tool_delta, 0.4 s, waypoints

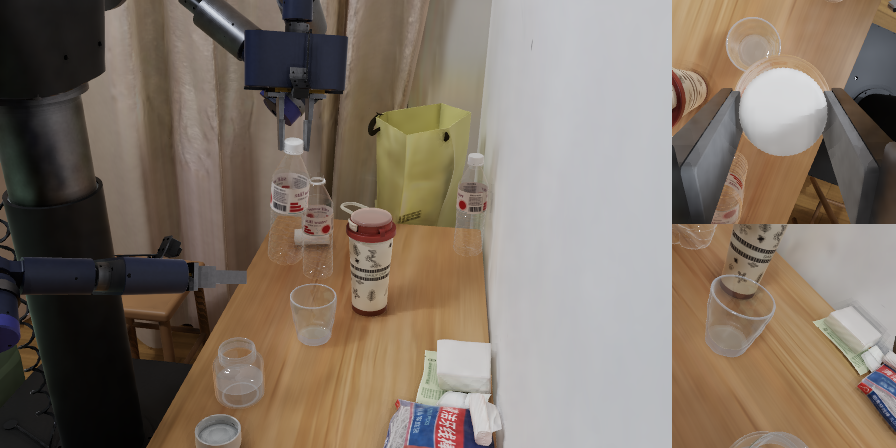R -167 499 840, 82 30 49, 57 -43 -70, 90. L -67 347 1005, -4 96 -28, -97 -11 -22, 32. Camera 680, 0 44 90, 100 0 0

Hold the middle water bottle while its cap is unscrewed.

R498502500500500500501 L479515501497500511488
